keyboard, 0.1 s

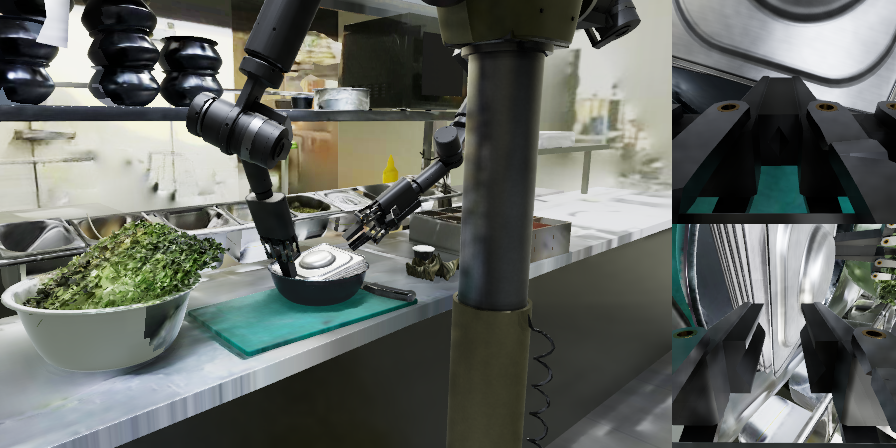R 40 299 1311, -77 58 -26, -46 -79 -42, 22. L -107 347 1188, 22 92 31, 82 -1 -57, 0. Camera 444, 0 19 98, 100 0 0

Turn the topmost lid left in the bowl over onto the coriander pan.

R> a1 f1 w2 z2
